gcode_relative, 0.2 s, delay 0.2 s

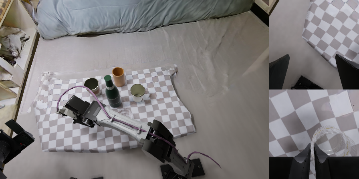R 292 182 56, 20 47 -86, 93 -37 1, 6. L 198 395 222, 59 37 -72, 56 -83 3, 87. Camera 57 -17 755, 48 -8 -87, -16 -99 0

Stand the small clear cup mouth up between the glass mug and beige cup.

T1 G91 G1 X0.5 Y0.4 Z1.2 A0.2 B-0.2 C0.0 S37.8
T2 G91 G1 X0.2 Y-0.3 Z0.0 A0.0 B-0.1 C-0.1 S87.0
